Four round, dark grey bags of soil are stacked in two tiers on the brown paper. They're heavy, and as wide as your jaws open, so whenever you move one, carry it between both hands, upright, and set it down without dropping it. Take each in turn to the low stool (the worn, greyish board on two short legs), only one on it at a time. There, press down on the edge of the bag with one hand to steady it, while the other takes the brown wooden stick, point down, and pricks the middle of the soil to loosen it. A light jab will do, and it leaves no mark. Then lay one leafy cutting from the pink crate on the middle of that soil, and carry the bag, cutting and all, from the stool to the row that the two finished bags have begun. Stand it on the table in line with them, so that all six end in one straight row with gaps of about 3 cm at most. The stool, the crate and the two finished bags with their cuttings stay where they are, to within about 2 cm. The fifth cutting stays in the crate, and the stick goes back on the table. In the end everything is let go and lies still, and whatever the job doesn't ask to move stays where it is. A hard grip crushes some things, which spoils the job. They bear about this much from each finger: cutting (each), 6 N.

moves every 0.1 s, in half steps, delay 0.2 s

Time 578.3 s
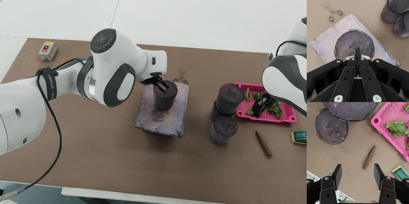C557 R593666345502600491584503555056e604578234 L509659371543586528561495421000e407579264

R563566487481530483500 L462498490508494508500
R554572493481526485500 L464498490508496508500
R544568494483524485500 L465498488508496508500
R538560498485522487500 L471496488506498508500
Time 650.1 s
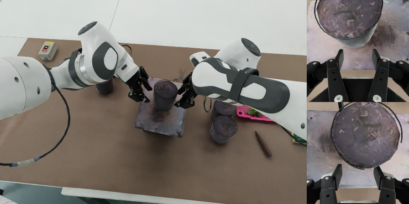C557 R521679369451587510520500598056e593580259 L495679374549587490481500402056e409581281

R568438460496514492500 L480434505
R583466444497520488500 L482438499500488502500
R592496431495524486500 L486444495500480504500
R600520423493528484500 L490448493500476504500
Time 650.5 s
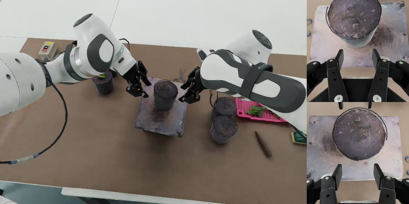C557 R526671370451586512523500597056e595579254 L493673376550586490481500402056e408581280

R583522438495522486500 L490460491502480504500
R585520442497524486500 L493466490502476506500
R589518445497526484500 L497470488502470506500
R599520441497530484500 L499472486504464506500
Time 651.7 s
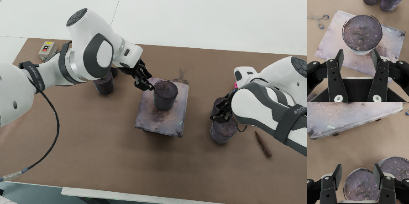C557 R556677352466592519553502584056e599578229 L497660375552585506517496402055e405579270

R589502455495524486500 L499494484508470506462
R591500451495524488500 L501494482508470506476
R595500449493526488500 L499494484508468506487
R607504444493530486500 L503494484508462506500
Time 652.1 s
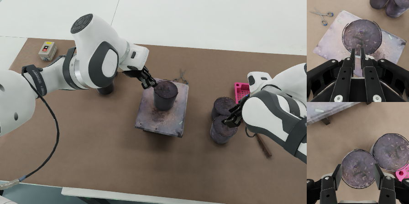C557 R567679348472594521563502578056e599580222 L500660374550586513531496405006e406579267

R589502451493524488500 L499494486508470506500
R589502449493524488500 L499492486508470506500
R593502447493526486500 L497492488508468506500
R605504446491530485500 L501492488508464506500
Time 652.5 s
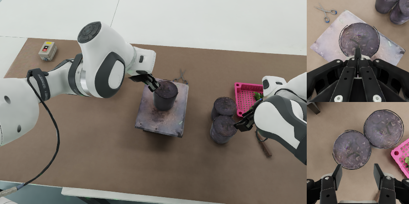C557 R579680343477595520572503570056e597582216 L503661372547586520546495411000e406579265

R587502453493526488500 L499490490508472506500
R587510453493528488500 L495490490508476504500
R589520451491530487500 L492490494510478505500
R599530447489534485500 L490490495510478505500
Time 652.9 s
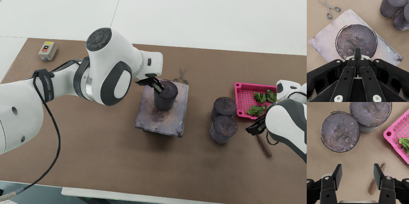C557 R590681339482596519579503561056e595583212 L506661370543587525557495418000e407579264

R595548451489536485500 L490488495510484505500
R584562458489536485500 L486488495510488505500
R574574466489536485500 L484486497510492505500
R555558477491528487500 L484486497510492505500
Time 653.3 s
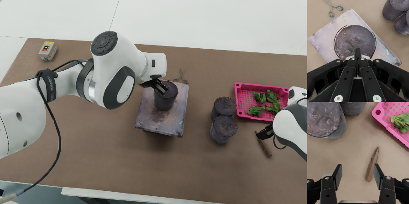C557 R600686335487598517587503550056e593583212 L507661370541587527562495422000e408579263

R547568484491526487500 L484486497510494505500
R545574490489526487500 L486488495508494504500
R544580492489526487500 L488492495506496502500
R538568492489520489500 L492496498
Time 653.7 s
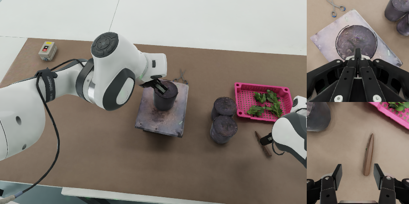C557 R606696332491599515593503536056e592582217 L506660370539587531564498424000e407579261

R532560494490514491500
R528552496492510492500
R524546495494508492500 L504502504
R522538495497508490500 L506502504
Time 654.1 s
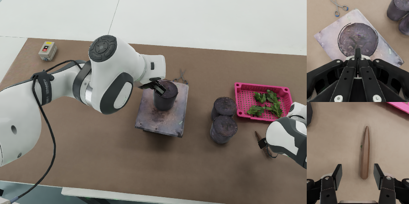C557 R608705331493599512596504529056e593580224 L504659369538587533565500424000e407579259

R518534493496506492500 L506502502
R518528493496504492500 L506502502
R517524491498504492500 L506502502
R516524493498504492500 L506502502
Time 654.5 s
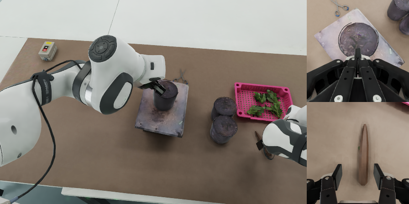C557 R609710332493599511596503527056e594579230 L504659369538587533565500424000e407579259

R516524493498504492500 L506502502
R514522493498504492500 L506502502
R514518493498502494500 L506502502
R512512493498502494500 L506500502
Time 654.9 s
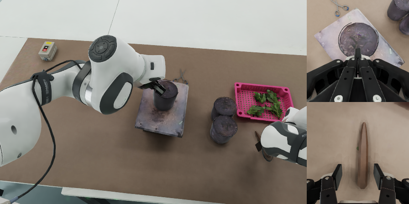C557 R610713332494599511596503527056e595578233 L504659369538587533565500424000e407579259

R512506493498502494500 L506500502
R512504493498502494500 L506500502
R512502493498502494500 L506500502
R512502493498502494500 L506500502
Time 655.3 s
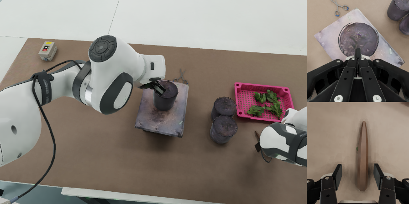C557 R610715332494599511596503526056e595578235 L504660369538587533565500424000e407579259

R512502495498502494500 L506498502
R510502495 L504498502
R506500496
hold
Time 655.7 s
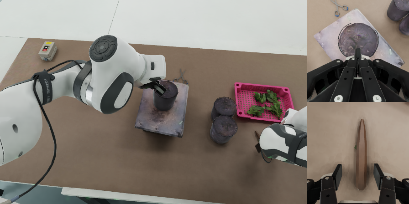C557 R611715331496599510597501526056e595578235 L505660370538587532565500424000e407579260

hold
hold
hold
R500498500500500500460
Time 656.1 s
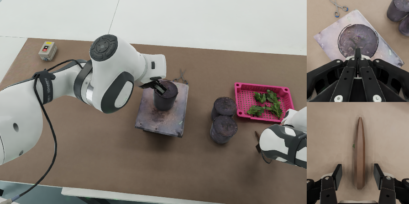C557 R611715331497599510597500525056e594578235 L505660370538587532565500424000e407579260

R500498500500500500460
R500498500500500500460
R500498500500500500464
R500498500500500500481
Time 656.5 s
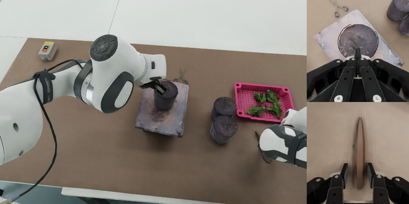C557 R611715331497599510597500525019e594578235 L505660370538587532565500424000e407579260

R500498500500500500483
R500498500500500500483
R500498500500500500483
hold
